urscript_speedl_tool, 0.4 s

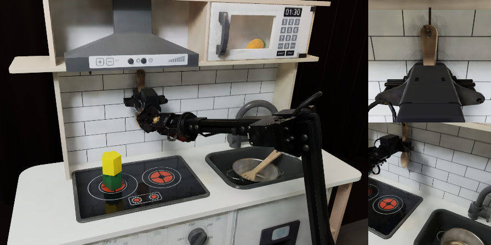R -95 221 718, -36 -10 93, 93 0 37, 17. Camera 394, 1 37 93, 100 -4 0

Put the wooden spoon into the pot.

speedl(in_tool([0.004, -0.006, -0.018, 0.01, -0.14, 0.00]), a=5)
rq_move(255)
